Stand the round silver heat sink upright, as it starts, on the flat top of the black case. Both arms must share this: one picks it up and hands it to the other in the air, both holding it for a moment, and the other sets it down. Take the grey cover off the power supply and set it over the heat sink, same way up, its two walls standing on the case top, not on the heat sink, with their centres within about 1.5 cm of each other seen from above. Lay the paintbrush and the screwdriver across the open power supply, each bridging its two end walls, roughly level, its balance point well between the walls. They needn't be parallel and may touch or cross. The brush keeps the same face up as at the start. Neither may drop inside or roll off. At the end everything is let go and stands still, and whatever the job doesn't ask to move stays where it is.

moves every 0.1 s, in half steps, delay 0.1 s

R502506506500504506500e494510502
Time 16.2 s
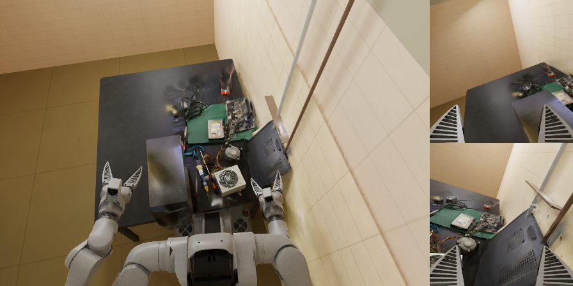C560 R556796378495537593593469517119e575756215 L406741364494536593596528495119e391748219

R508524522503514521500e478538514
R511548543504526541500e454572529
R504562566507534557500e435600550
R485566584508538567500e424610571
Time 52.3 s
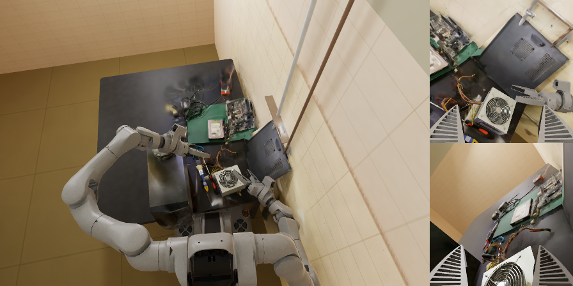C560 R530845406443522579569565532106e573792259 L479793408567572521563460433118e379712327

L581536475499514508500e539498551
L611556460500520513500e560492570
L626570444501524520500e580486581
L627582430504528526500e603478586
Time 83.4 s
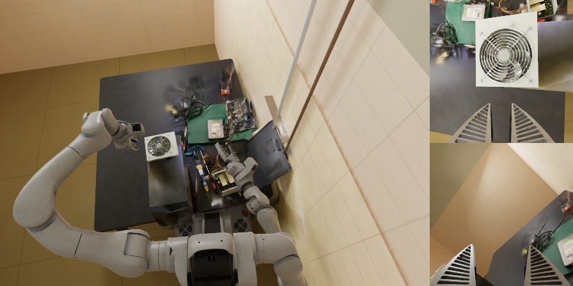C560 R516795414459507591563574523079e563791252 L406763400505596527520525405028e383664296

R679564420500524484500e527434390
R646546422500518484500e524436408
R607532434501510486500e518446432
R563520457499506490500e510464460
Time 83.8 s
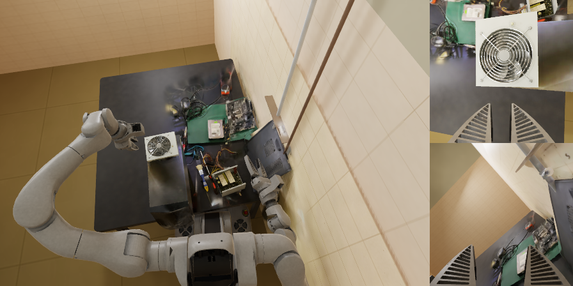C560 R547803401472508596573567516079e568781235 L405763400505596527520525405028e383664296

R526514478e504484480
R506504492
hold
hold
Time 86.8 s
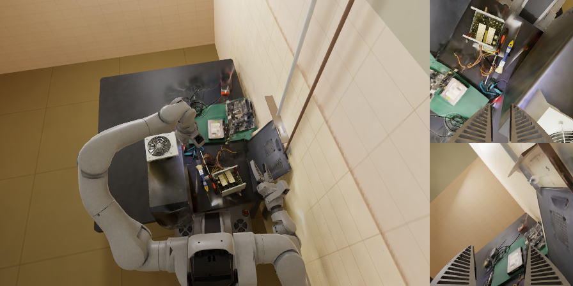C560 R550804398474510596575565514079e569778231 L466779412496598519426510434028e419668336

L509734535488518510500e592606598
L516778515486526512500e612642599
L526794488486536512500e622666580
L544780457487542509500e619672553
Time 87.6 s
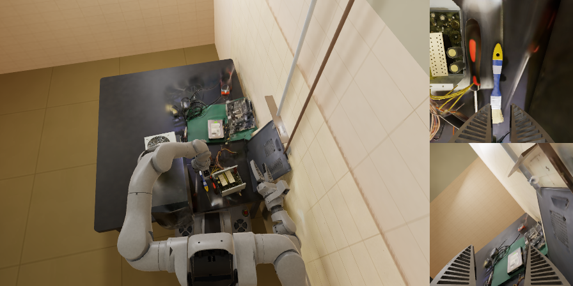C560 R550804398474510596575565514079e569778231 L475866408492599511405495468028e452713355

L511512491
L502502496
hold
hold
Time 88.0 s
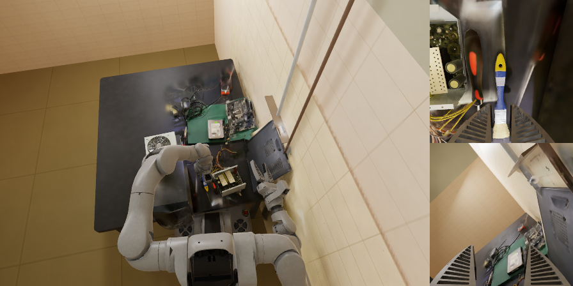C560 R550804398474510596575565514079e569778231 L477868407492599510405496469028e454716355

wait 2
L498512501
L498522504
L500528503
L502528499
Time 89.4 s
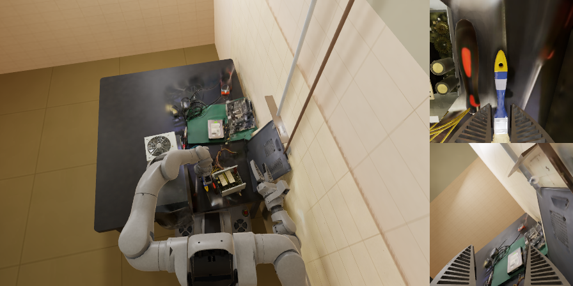C560 R550804398474510596575565514079e569778231 L476877409492599511405496469028e456727354

L500512497e492518499
L498512494
L497510497
L499510498
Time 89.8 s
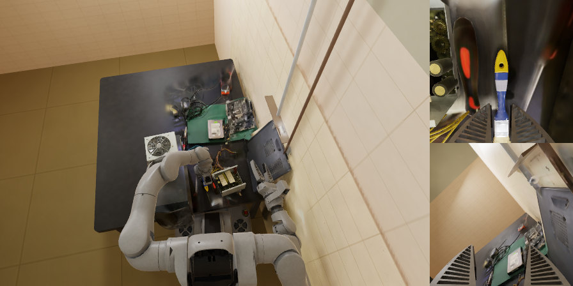C560 R550804398474510596575565514079e569778231 L476879409493599511405496469028e455729353

L499510498
L500508497
L500508497
L500508497
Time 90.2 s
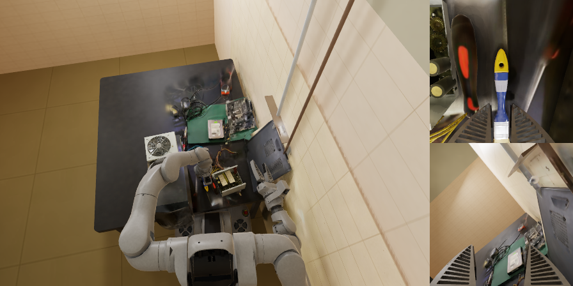C560 R550804398474510596575565514079e569778231 L476881409493599511405496469028e456731353

L499510498
L499508498
L497508497
L497508497
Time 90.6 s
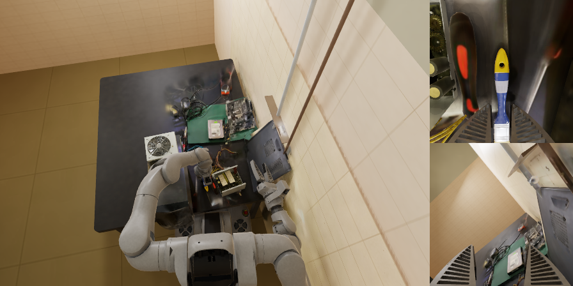C560 R550804398474510596575565514079e569778231 L476882410493599511405496469028e456732353

L500508497
L502506499
L500504497e493510501
L500504497e493508501
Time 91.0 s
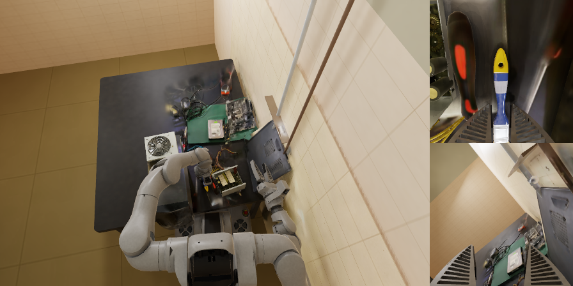C560 R550804398474510596575565514079e569778231 L476883410492599511405496470027e456733352

L500504497
L500504497
L500504497
L500504497
L500504497
L500504497
L500504497
L500504497
L500504497
L500504497
L500502497
L500498497
L500500497499498498494
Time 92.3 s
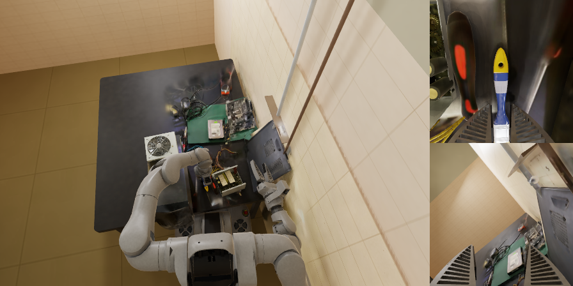C560 R550804398474510596575565514079e569778231 L476883410492599511405496470027e456734352

L500500497497498500494
L503500497497498500488
L506500495499498498489
L505500493499498498491
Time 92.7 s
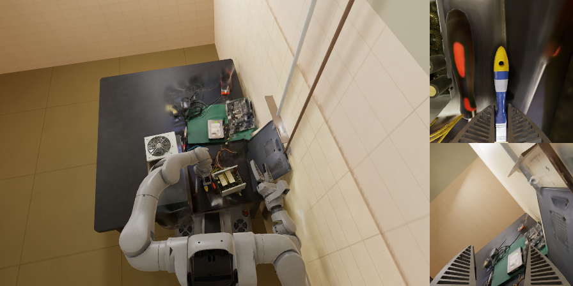C560 R550804398474510596575565514079e569778231 L475882410492599510405495470016e456734352

L505500496500500500491
L503500497500500500495
L503500497499498498495
L502500499499498498495
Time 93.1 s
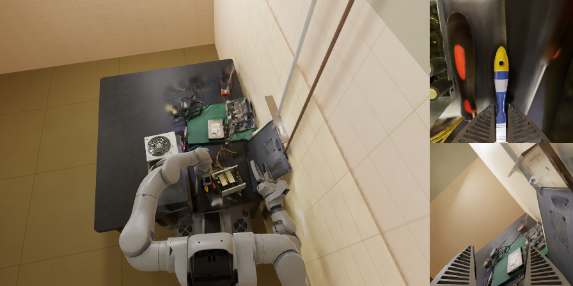C560 R550804398474510596575565514079e569778231 L475882409492599510405495470016e455733353

L503500497500498500504
L505500496
L503500497
L502488496
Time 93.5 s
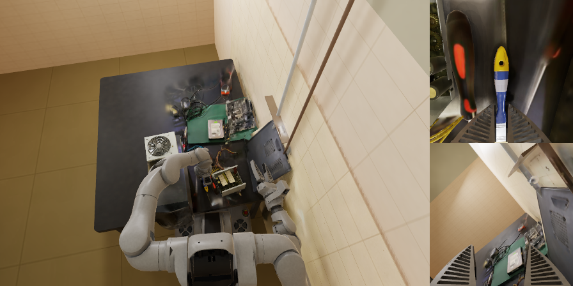C560 R550804398474510596575565514079e569778231 L475883410492599511405495469016e455732353

L499476493
L497478500
L498476501
L499472498
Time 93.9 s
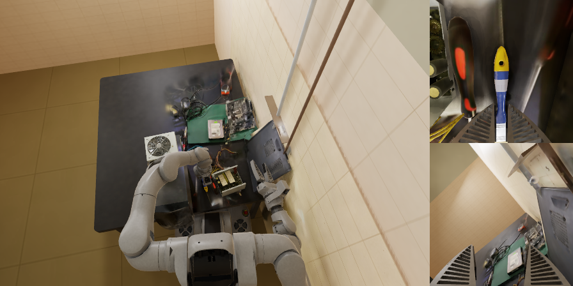C560 R550804398474510596575565514079e569778231 L475879408492599510405495470016e453728354

L499466498
L497466500
L499466498
L499466498
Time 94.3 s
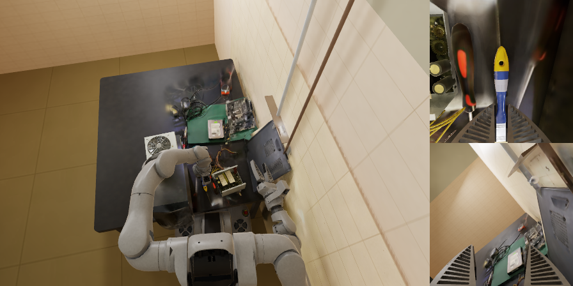C560 R550804398474510596575565514079e569778231 L474873407492599510405495470016e451722355

L497466500
L498466501
L500466503
L503466503
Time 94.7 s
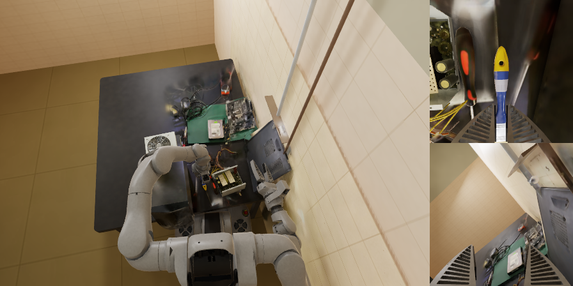C560 R550804398474510596575565514079e569778231 L474867407492599510405495470016e449716356

L503466503
L503466503
L501466502
L501466502
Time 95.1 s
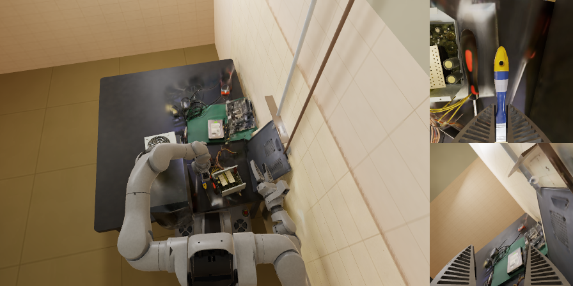C560 R550804398474510596575565514079e569778231 L474861407492599510405495470016e448711356

L503466503
L501478504
L501490502
L502496499
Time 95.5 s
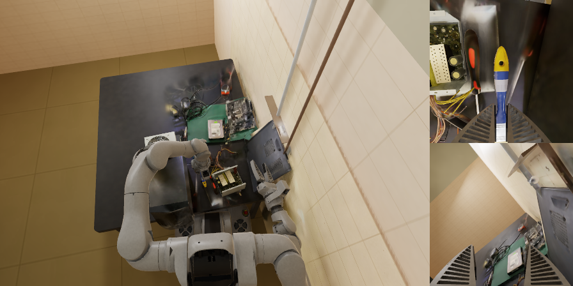C560 R550804398474510596575565514079e569778231 L474857408492599511405496469016e447707355

L502498499
hold
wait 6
L521502497e506508500
L574506491501502502500e526528499
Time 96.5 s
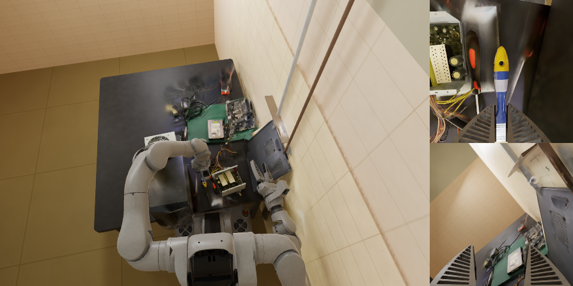C560 R550804398474510596575565514078e569778231 L476857407492599510405496468016e449709355

L631510480e547550496
L658512459501498502500e557562490
L642510444498492501500e553560488
L593510449497492500500e536542490
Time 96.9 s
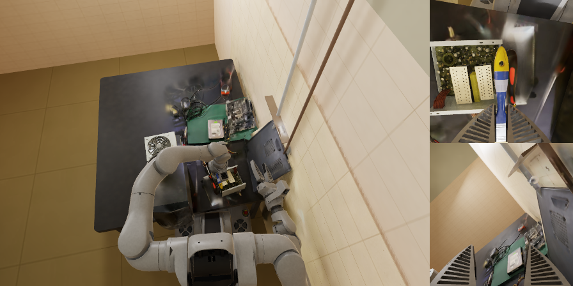C560 R550804398474510596575565514078e569778231 L504856402491599511406496467016e456716354

L536510474e515520495
L506506495
hold
hold
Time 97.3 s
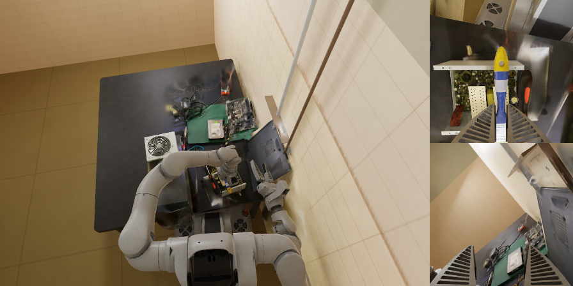C560 R550804398474510596575565514078e569778231 L509858398492599510406495465016e459720353

hold
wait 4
L498512501
L500524503
L502526499
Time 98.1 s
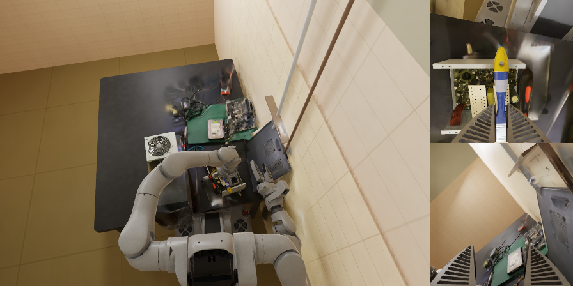C560 R550804398474510596575565514078e569778231 L508859399491599510407495464016e460721353

L503520495
L502514496
L500510497
L500510497
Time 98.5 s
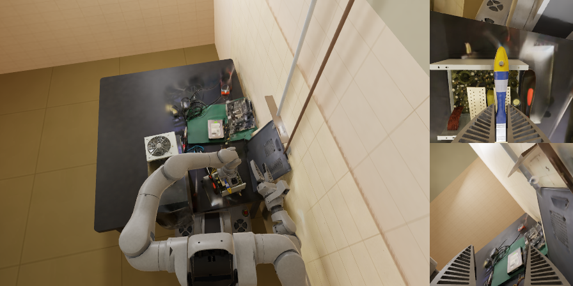C560 R550804398474510596575565514078e569778231 L509862399491599510407495464016e461724352

L500508497
L500508497
L502506499
L502504499
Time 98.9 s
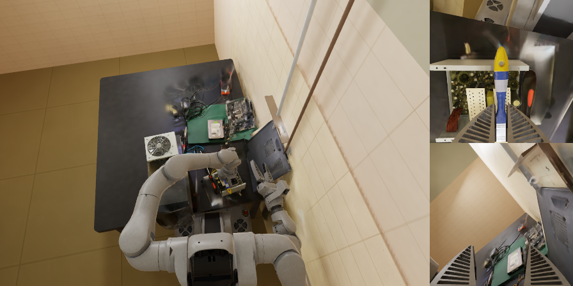C560 R550804398474510596575565514078e569778231 L509863399491599510407495464016e461724352

L500502497499502498519
L500502497499502498519
L500502497500502500513
hold
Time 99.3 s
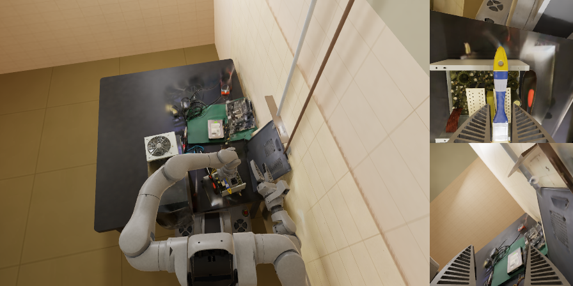C560 R550804398474510596575565514078e569778231 L508863399491599510407495464032e461724352

hold
hold
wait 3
L502488499
L503476497
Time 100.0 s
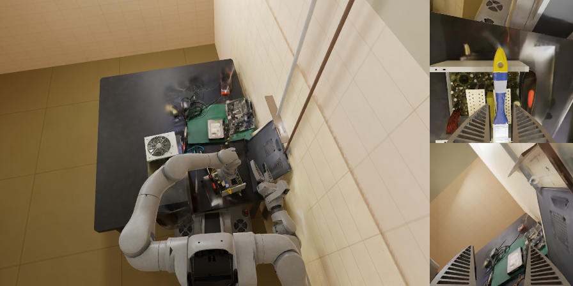C560 R550804398474510596575565514078e569778231 L509863398491599510406495466032e461723352

L502468499
L500468497
L500468497
L502468496
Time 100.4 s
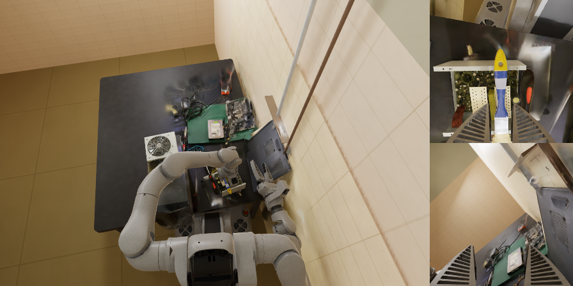C560 R550804398474510596575565514078e569778231 L509857398491599511406496466032e459719353

L502468496
L502468496
L500476497
L500488497
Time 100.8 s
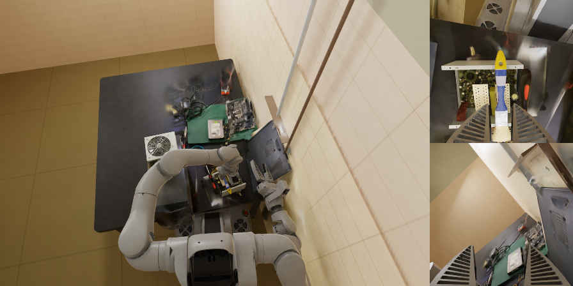C560 R550804398474510596575565514078e569778231 L510851398491599511406496466032e458716354

L500496497
L499498496
L499498496
L500498497
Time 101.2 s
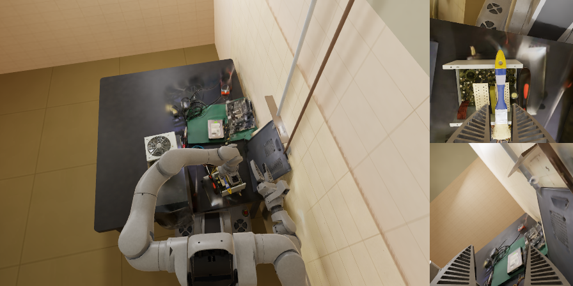C560 R550804398474510596575565514078e569778231 L510851398491599511406496466032e458715354

hold
L500498497
hold
L500498497
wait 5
L498502501e498498501
L495508507502502496500e493494501
L486518512506504492500e484484503
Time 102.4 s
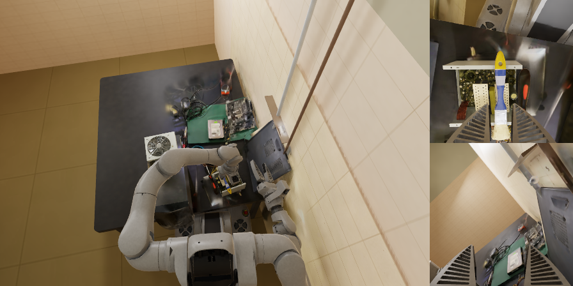C560 R550804398474510596575565514078e569778231 L509851398492599511406497465032e456714354

L475524511509506489500e477476504
L464526513511504488500e473472505
L451524510510502487500e469468503
L441520505508500485500e466466503
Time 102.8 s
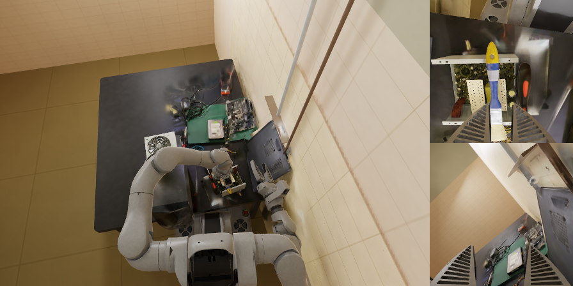C560 R550804398474510596575565514078e569778231 L502858400501599517405507468032e452710355

L438514501508500485500e464464502
L438508498507498486500e466466500
L444502496505496488500e470470499
L455498497505496490500e477476498
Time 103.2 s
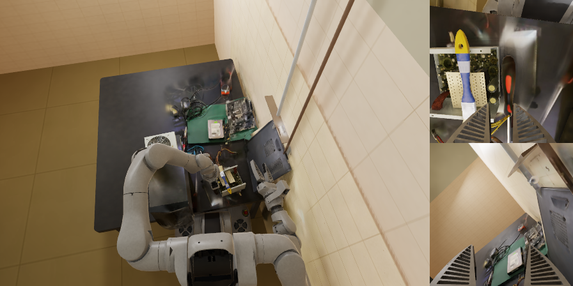C560 R550804398474510596575565514078e569778231 L490860399511597521407517467032e446704355

L470498496503498495500e486486499
L487498498e494494500
hold
hold
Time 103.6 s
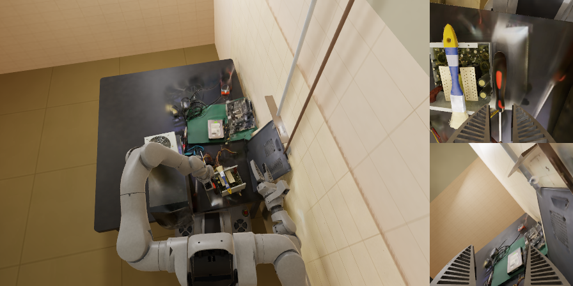C560 R550804398474510596575565514078e569778231 L486860399513597523408520467032e444701355

hold
hold
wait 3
L503512503
L502524506
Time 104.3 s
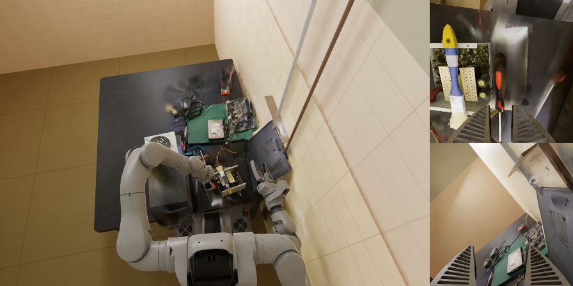C560 R550804398474510596575565514078e569778231 L486860399513596523408520466032e444703355

L505532506
L505532503
L507532502
L507532502
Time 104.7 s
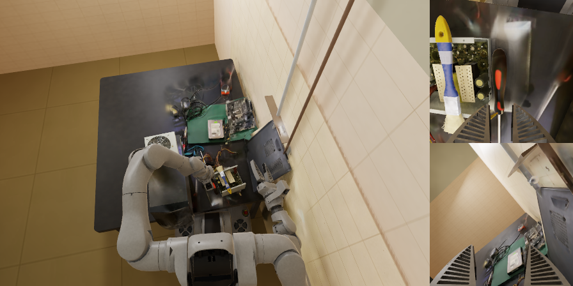C560 R550804398474510596575565514078e569778231 L486866401512596523408520466032e445707356

L508530501
L507528499
L507526499
L506522500
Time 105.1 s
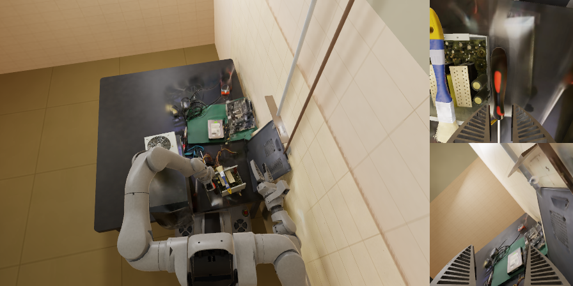C560 R550804398474510596575565514078e569778231 L487871402512596523408520466032e447712356

L506520500
L506518500
L506518498
L506514498
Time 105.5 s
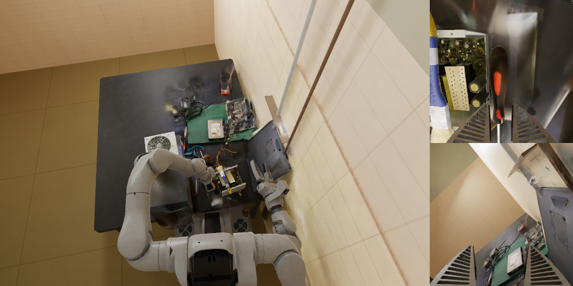C560 R550804398474510596575565514078e569778231 L488874403512596523408520466033e447716356

L506512498
L504512499
L504512499
L504512499
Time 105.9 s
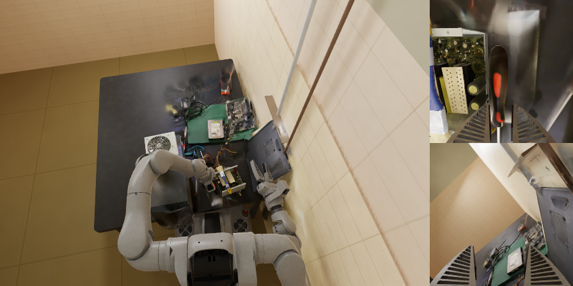C560 R550804398474510596575565514078e569778231 L488876403512596523408520466033e448718356

L506512498
L505508496
L503508497
L504510499
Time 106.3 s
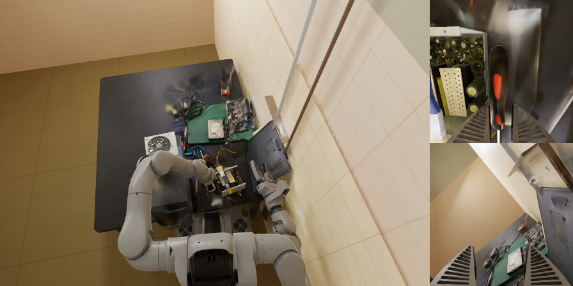C560 R550804398474510596575565514078e569778231 L488878404512596523408520466033e449719356

L504510499
L505510496
L503510497
L503510497
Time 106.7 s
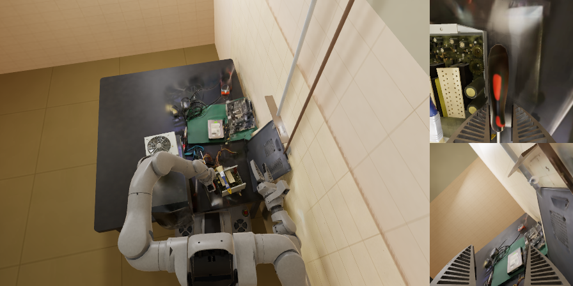C560 R550804398474510596575565514078e569778231 L488879404512596523408520466033e449721356

L500510497
L500510497
L502506496
L505504496
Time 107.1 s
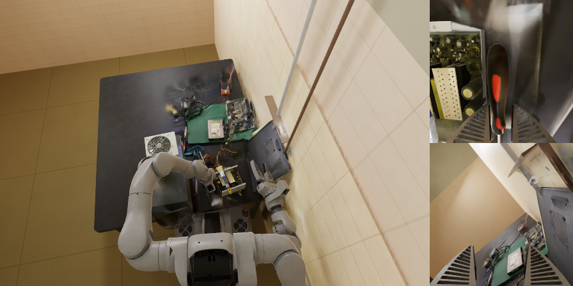C560 R550804398474510596575565514078e569778231 L488880404512596523408520466033e449722355

L505502496
L503502497
hold
L503502497
L503502497
L503502497
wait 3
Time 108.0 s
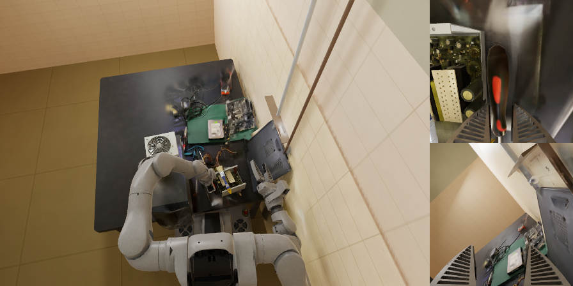C560 R550804398474510596575565514078e569778231 L488881404513597523408520466033e449722355

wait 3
L500500500500500500491
L500500500500500500491
L500500500500500500483
L500500500500500500484
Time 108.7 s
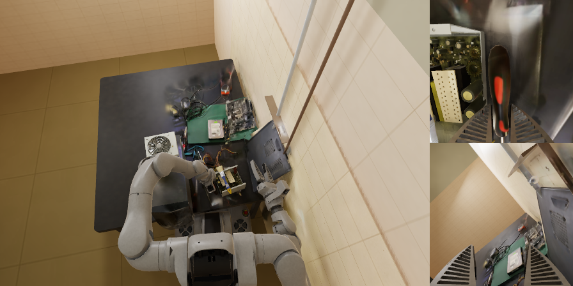C560 R550804398474510596575565514078e569778231 L488881404513597523408520466025e449722355

L500500500500500500484
L500500500500500500491
L500500500500500500491
L500500500500500500491
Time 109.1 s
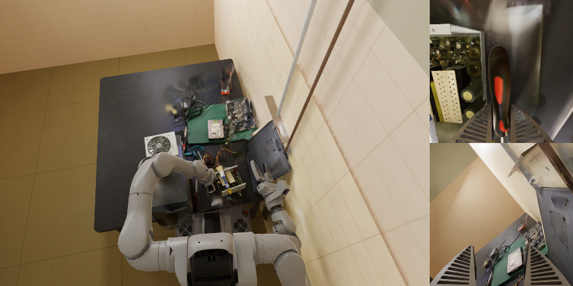C560 R550804398474510596575565514078e569778231 L488881404513597523408520466025e449722355

hold
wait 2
L499494498
L496488495
L500484487500500503490
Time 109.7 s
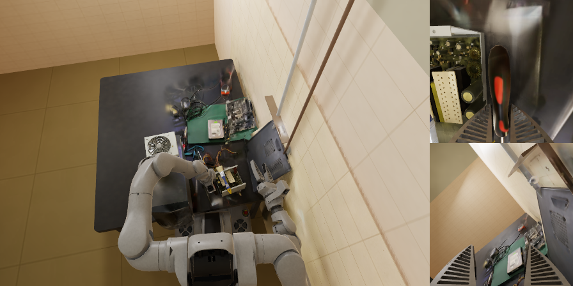C560 R550804398474510596575565514078e569778231 L488880402513597522408520467025e449721355

L501486483500498506490
L504488480498498507490
L507490478
L509492477500500506490
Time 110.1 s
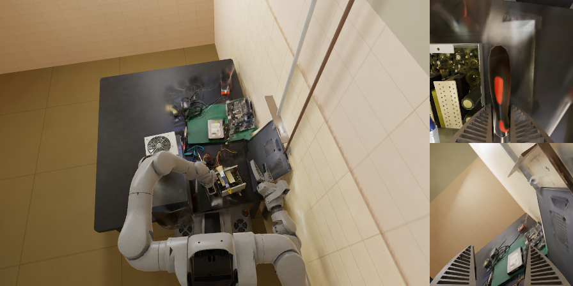C560 R550804398474510596575565514078e569778231 L489878398509597521407516467025e451719355

L508494475498498507490
L509494474497498505490
L508494472498500504490
L504496483
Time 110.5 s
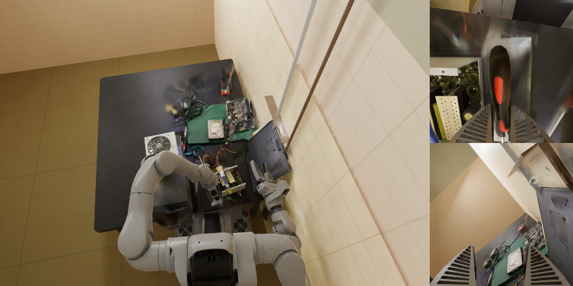C560 R550804398474510596575565514078e569778231 L490878393506598520406512467025e453717355

L501496483500498506490
L496496477498498507490
L499494472498498507490
L495494473498498507490
